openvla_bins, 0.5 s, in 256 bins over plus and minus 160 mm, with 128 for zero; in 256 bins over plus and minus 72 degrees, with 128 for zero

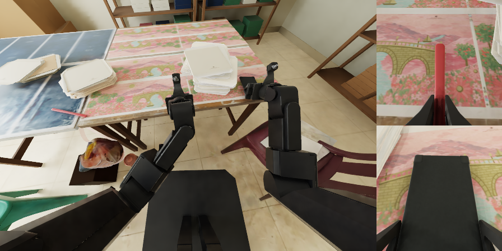R 322 -178 522, -2 -42 91, 100 -3 1, 79. L -43 -117 473, -14 -45 88, 98 -16 8, 11. Base. Camera 405, -1 -48 -88

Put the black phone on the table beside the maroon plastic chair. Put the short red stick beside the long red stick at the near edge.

130 123 121 131 128 128 162 127 127 125 129 129 128 0 128 128 128
